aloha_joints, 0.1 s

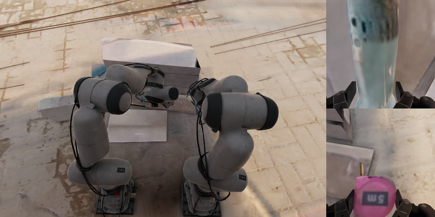R joints -11 10 7 -149 51 178 -60, 487 -320 86, 34 3 -94, 7 -100 -1, 68. L joints 0 30 -26 -124 81 134 -8, 561 73 54, 43 41 -80, -88 -2 -48, 70. Camera -140 -28 1172, 48 1 -88, 2 -100 0
[-0.002, 0.522, -0.452, -2.163, 1.413, 2.339, -0.141, 0.79, -0.190, 0.172, 0.126, -2.609, 0.897, 3.103, -1.046, 0.76]

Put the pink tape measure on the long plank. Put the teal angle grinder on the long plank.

[-0.011, 0.564, -0.442, -2.146, 1.435, 2.353, -0.190, 0.34, -0.190, 0.172, 0.126, -2.609, 0.897, 3.103, -1.046, 0.31]
